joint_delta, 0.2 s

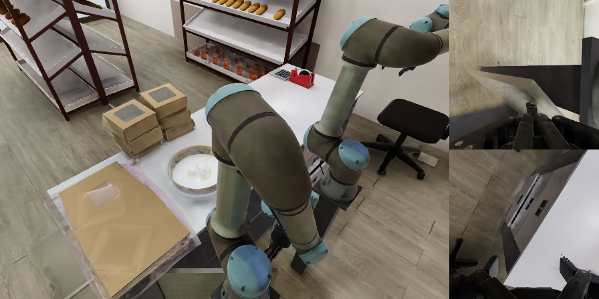R joints -10 -81 85 -95 -72 -39, 113 -891 689, 31 -6 -95, 83 50 24, 88. L joints -23 -87 154 -126 -102 -109, 26 164 338, 1 56 -83, 0 83 56, 0. Camera -142 542 1275, 51 -52 -68, -71 -70 0

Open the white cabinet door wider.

L537423453614522530499
